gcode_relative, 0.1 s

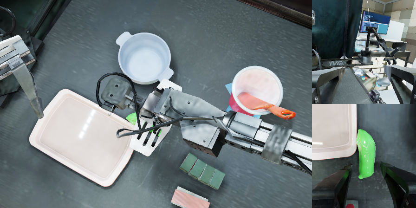R 17 52 28, 1 18 -98, 100 -2 0, 45. L -113 194 295, -46 -89 7, -88 46 13, 61. Camera -109 -23 721, 24 12 -96, 43 -90 -1

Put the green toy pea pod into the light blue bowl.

T1 G91 G1 X-0.2 Y0.3 Z-0.6 A0.0 B0.0 C0.0 S43.7
